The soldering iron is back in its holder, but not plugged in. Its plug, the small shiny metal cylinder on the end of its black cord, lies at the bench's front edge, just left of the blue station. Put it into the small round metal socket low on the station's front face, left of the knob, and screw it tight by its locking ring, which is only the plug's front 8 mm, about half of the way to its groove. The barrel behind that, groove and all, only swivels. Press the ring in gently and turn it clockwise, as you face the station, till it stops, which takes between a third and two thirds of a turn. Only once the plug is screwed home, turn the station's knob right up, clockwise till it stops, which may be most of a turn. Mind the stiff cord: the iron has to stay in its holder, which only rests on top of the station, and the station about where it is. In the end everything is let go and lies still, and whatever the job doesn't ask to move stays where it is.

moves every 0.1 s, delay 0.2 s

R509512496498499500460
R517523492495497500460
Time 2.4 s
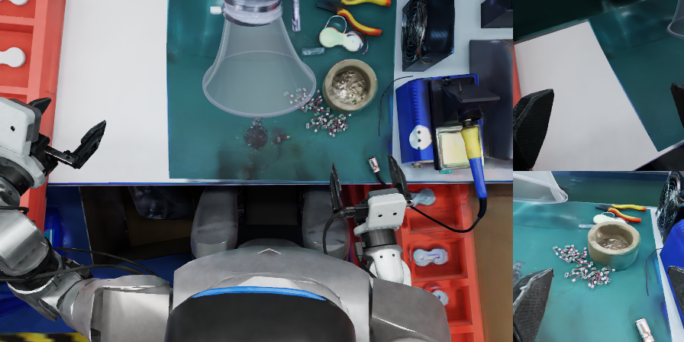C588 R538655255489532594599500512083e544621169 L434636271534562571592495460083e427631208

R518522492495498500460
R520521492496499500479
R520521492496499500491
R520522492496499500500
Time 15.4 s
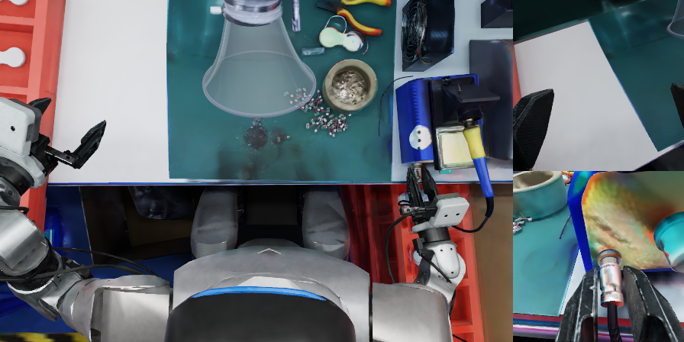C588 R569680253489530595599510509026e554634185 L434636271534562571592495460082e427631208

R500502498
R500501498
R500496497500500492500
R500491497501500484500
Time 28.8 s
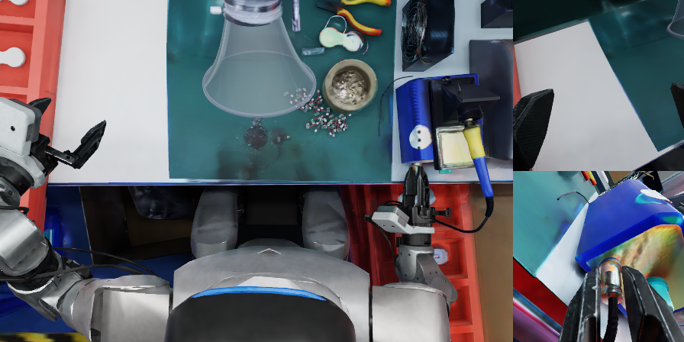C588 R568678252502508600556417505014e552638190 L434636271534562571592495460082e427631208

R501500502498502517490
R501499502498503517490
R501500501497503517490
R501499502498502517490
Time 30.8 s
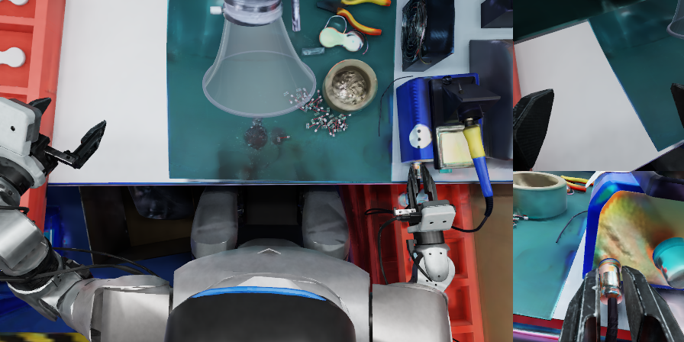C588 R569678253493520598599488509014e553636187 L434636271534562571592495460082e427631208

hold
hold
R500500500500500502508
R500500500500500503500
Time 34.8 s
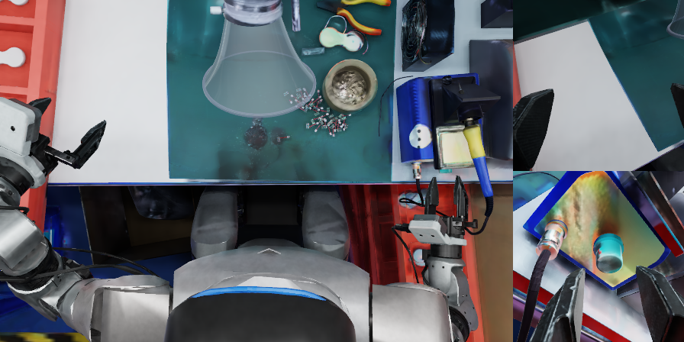C588 R580673248507514599568427505036e556635188 L434636271534562571592495460082e427631208

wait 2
R501501501500500491500
R502502503500500483500
R502502505501501477500
R500502505501500476500
R500501505501500476500
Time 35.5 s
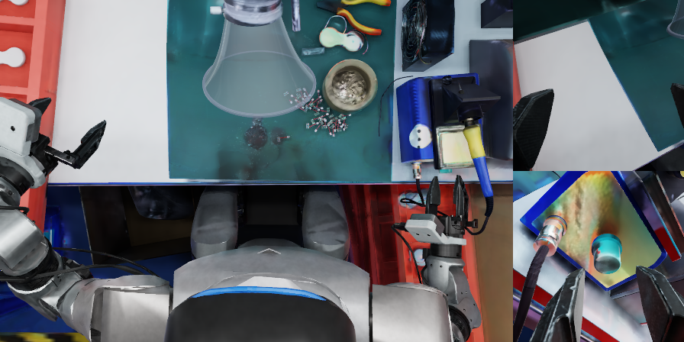C588 R580673249509511599556417505036e555635188 L434636271534562571592495460082e427631208

R500501505501500476500
R499501505501500476500
R498501506501500476500
R498500507502500476500
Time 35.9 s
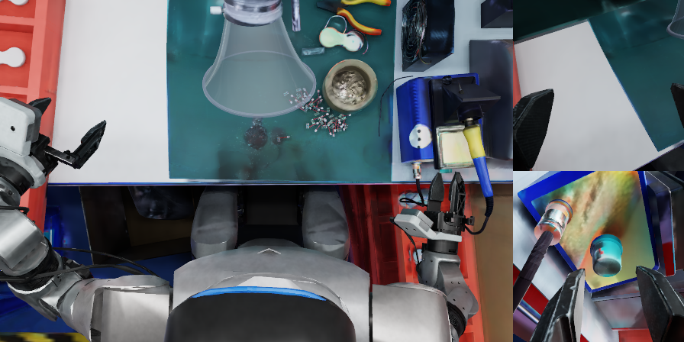C588 R581673250512506599530405502036e554636188 L434636271534562571592495460082e427631208

R498500507502499476500
R497499508502499476500
R497500507502499476500
R497500506502499476500
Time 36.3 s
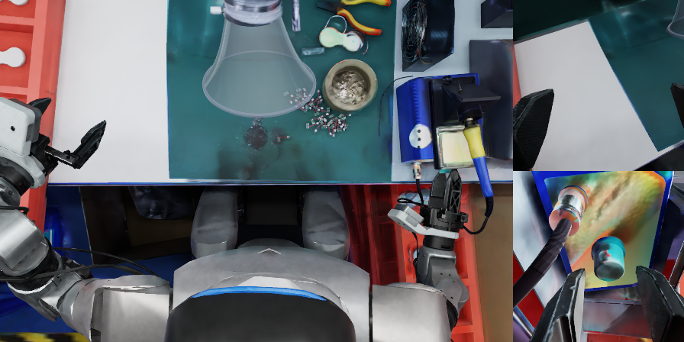C588 R581673251512500599502400500036e552637189 L434636271534562571592495460082e427631208

R497500504502499476500
R497501502501500477500
R497501502502500477500
R496501502502499476500e505502508
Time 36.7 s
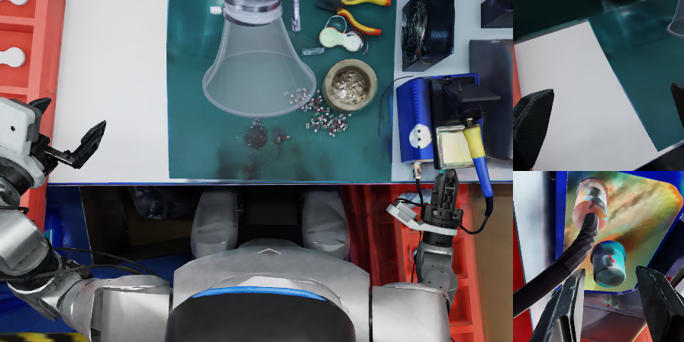C588 R580672253511494599474404497036e551639191 L434636271534562571592495460082e427631208

R496501501501499476500e507502509
R497501500501500477500
R498499502502500477500
R498500502501499484500
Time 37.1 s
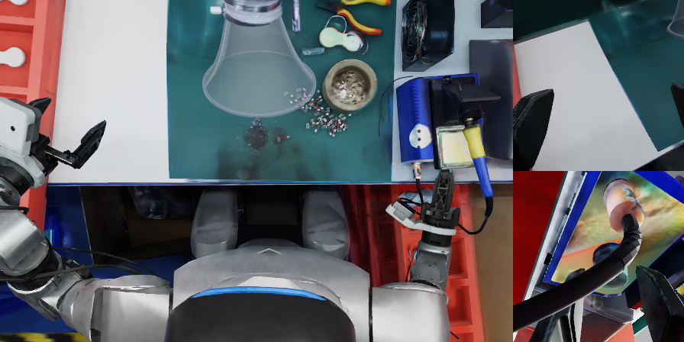C588 R580672253509489599448415495036e552640193 L434636271534562571592495460082e427631208

R497502501500499492500
R498501501
R498500501
R497500502
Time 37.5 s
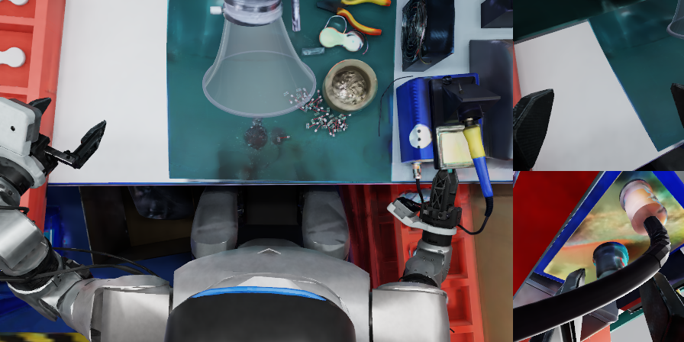C588 R580672253508486599437422494036e552641196 L434636271534562571592495460082e427631208

R497500502
R497500502
R498500502
R498500501
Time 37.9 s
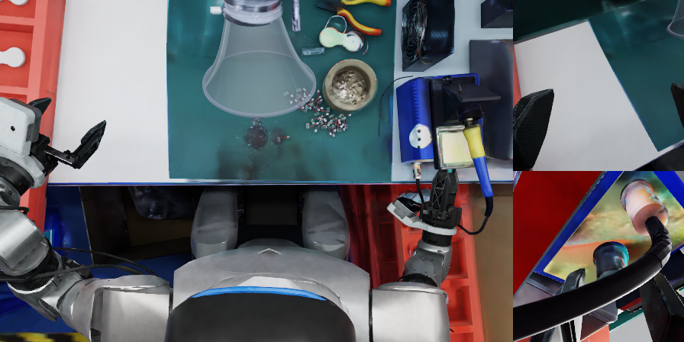C588 R580672253507486599437423494036e552641196 L434636271534562571592495460082e427631208

hold
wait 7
R500501500500499500482
R499501501500499500482
R500502500499499508490
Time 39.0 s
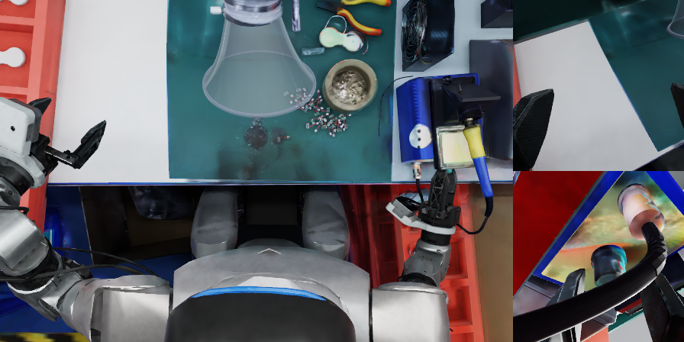C588 R579672253507485599437423493028e552641196 L434636271534562571592495460082e427631208

R500501500498500517493
R500501500498500523493
R500501500498500525493e507490486
R500501501499499525490e509491490
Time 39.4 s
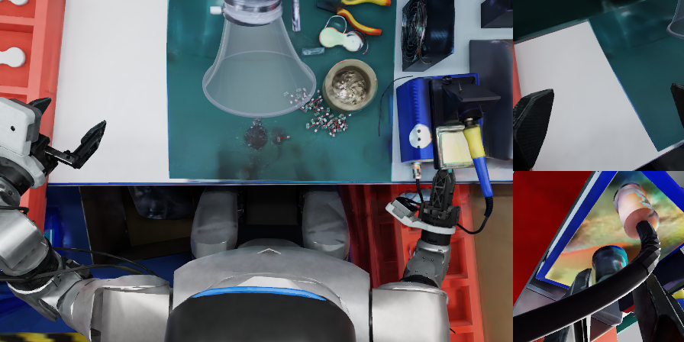C588 R579672253508489599448415495026e553640194 L434636271534562571592495460082e427631208

R500501500499500526490
R500501500499501526490
R499501500499500526490
R499501500499499526490
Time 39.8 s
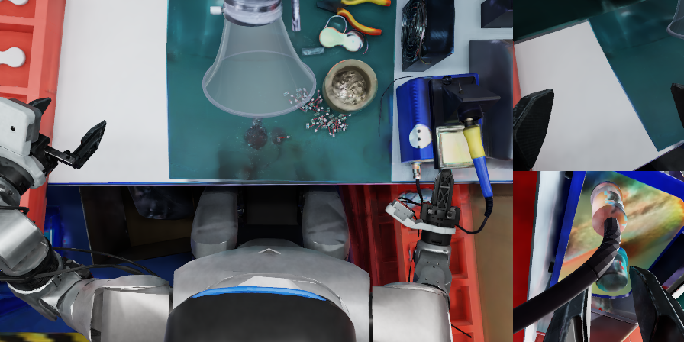C588 R580673253511494599474403497026e555637190 L434636271534562571592495460082e427631208

R499501500499499526490
R499501500497500526490
R499501500497501526490
R499500500497501525490
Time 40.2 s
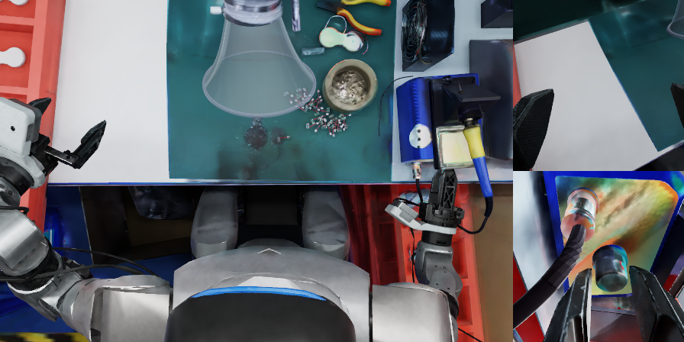C588 R580673253512499599503400499025e556635189 L434636271534562571592495460082e427631208

R500500500500499525490
R500500500501499525490
R499500500501499526490
R499500500500500526490
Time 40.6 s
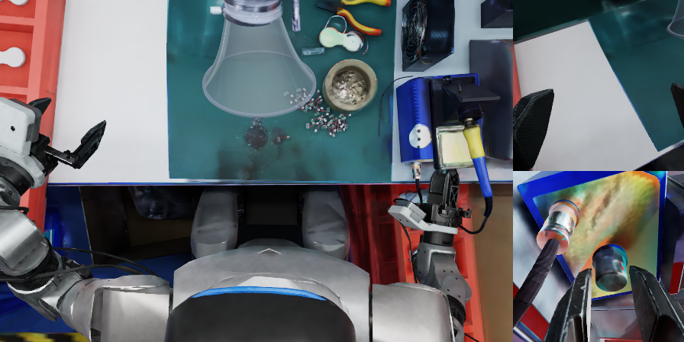C588 R580673253511505599530405501026e558634188 L434636271534562571592495460082e427631208

R499500500498500526490
R500500500497499526490
R500499500497499525490
R500499500499499525490
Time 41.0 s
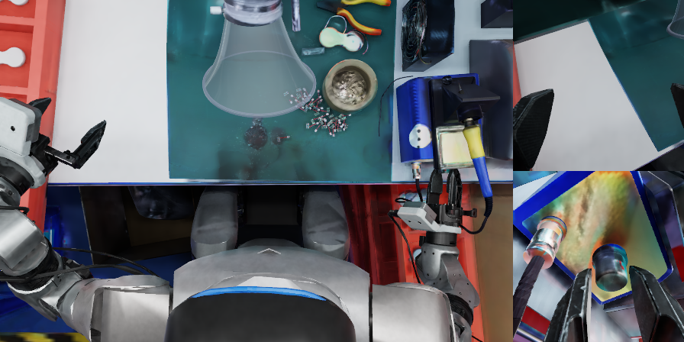C588 R580674253510510599557418503025e559634190 L434636271534562571592495460082e427631208

R500499500501500524490
R500499500502501524490
R501498499501501524490
R501498500499500525490
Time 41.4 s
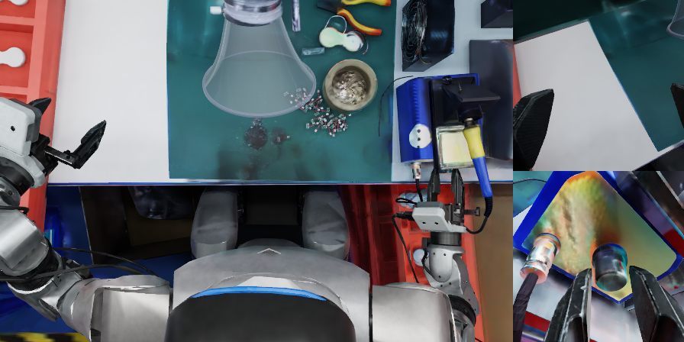C588 R580674253506514599578438504025e561634191 L434636271534562571592495460082e427631208

R501498500499498525490
R501498500499498516490
R501498500500499507490
R501498500
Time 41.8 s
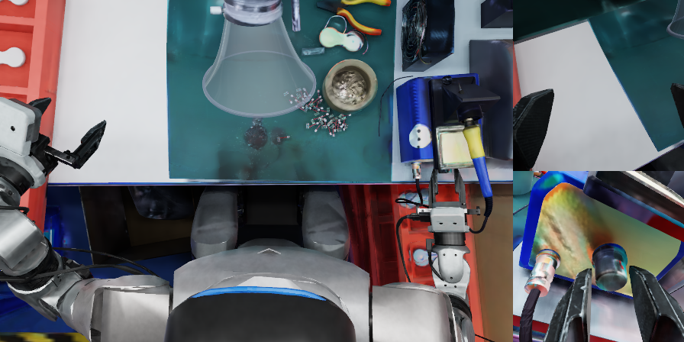C588 R580674253501517599592462505025e561634192 L434636271534562571592495460082e427631208

R501498500
R501498500
R501498500
hold
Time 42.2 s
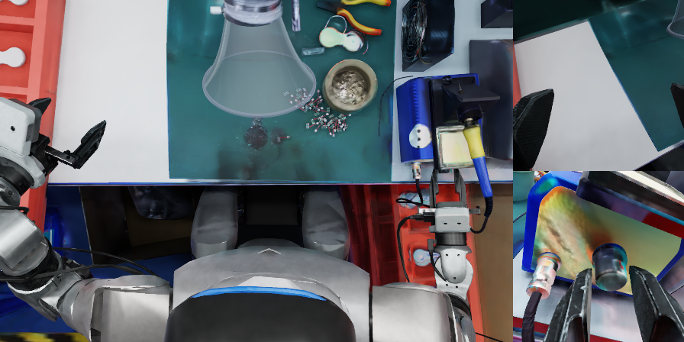C588 R580674253501517599593463505025e561634192 L434636271534562571592495460082e427631208

hold
hold
hold
hold
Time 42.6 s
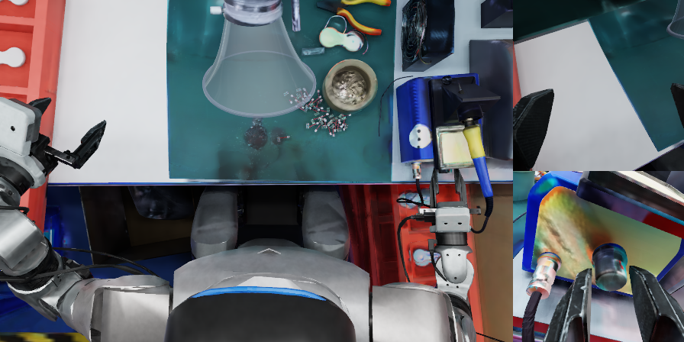C588 R580674253501518598593463506025e562634192 L434636271534562571592495460082e427631208

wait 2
R501499500499499500514
R501498499497499499513
R501500499498500489509
R502504500499502479500
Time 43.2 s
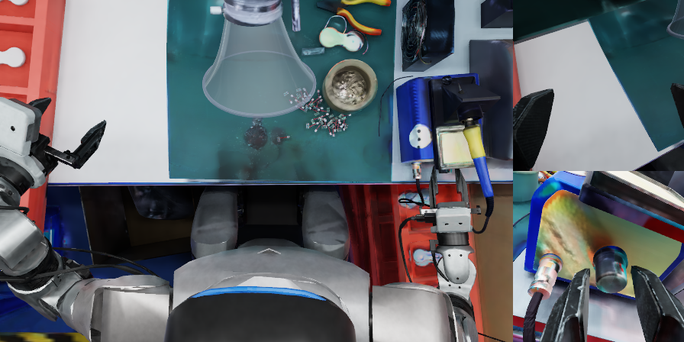C588 R580673253498517598592462509036e562633192 L434636271534562571592495460082e427631208

R500505500500501472500
R500505499500501469500
R501504499500501468500
R503503498501501467500
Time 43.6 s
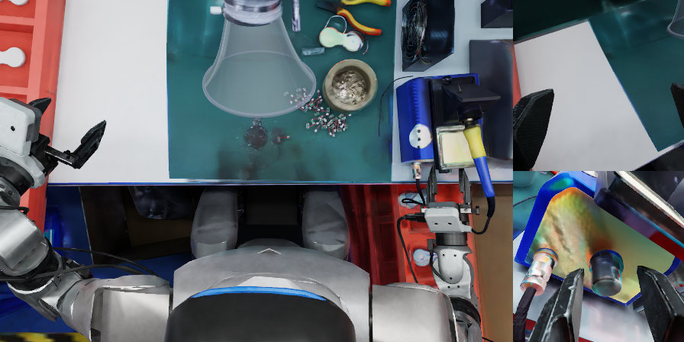C588 R579673253503515599579438507037e562632190 L434636271534562571592495460082e427631208

R503502498501501467500
R503502498501501467500
R503501499502502467500
R503501499502502467500
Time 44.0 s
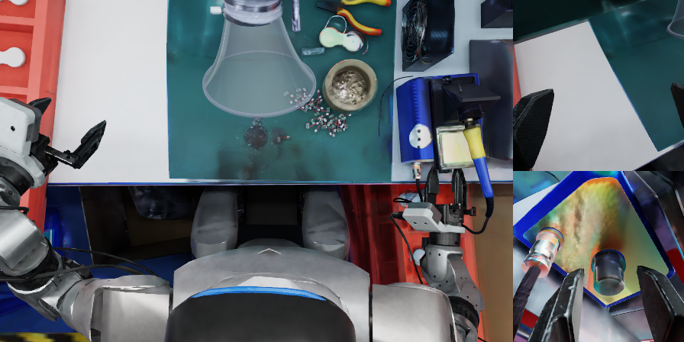C588 R579673253507510599551414505037e560633188 L434636271534562571592495460082e427631208

R503501499502502467500
R503500499502501467500
R502499499502501467500
R500499500503501467500
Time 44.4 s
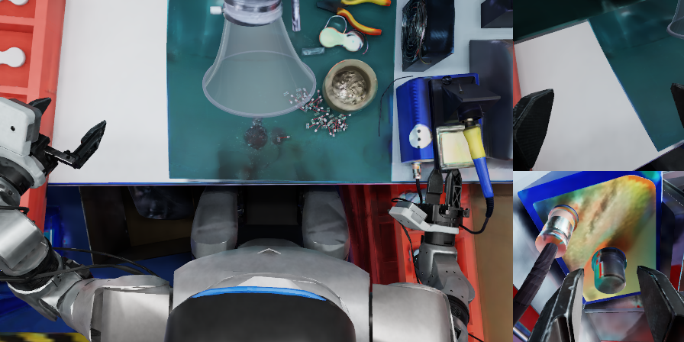C588 R580673253511503599516401502037e558634188 L434636271534562571592495460082e427631208

R499499500503500467500
R499500500502500466500
R499501499501500466500
R498501499502501467500
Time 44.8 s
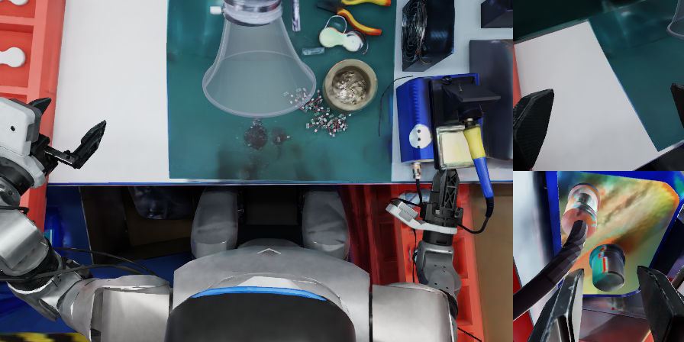C588 R580672253511495599479402497037e555636190 L434636271534562571592495460082e427631208

R498500498502500467500
R498500498502500467500
R499500497501500477500
R498501497500500488500
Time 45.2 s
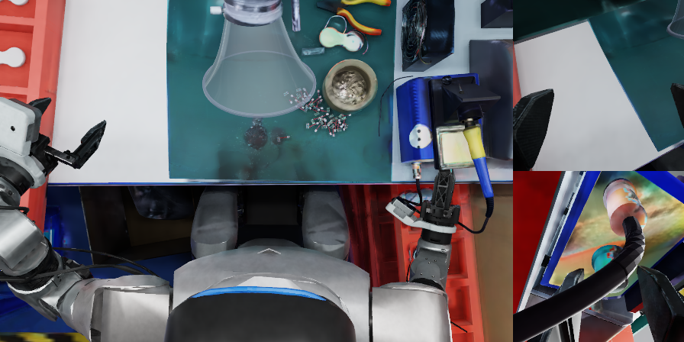C588 R580672254507487599445417493037e554639194 L434636271534562571592495460082e427631208

R497501498500500496500
R497500500
R497500500
R497500500
